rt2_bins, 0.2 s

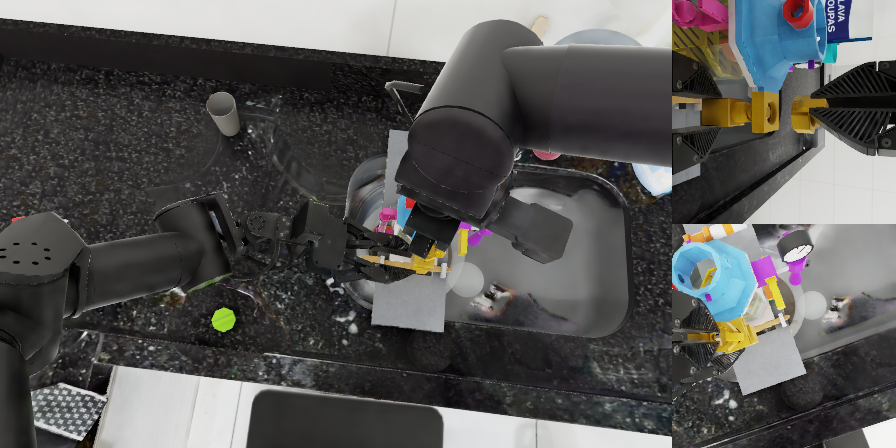R 364 -50 210, -1 -2 -100, -94 35 0, 6. L 360 -42 97, -1 -96 -28, -100 1 1, 25. Camera 160 48 884, 31 4 -95, 12 -99 0

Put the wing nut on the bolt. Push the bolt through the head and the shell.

0 128 128 128 128 128 128 255 128 128 131 128 128 128 232
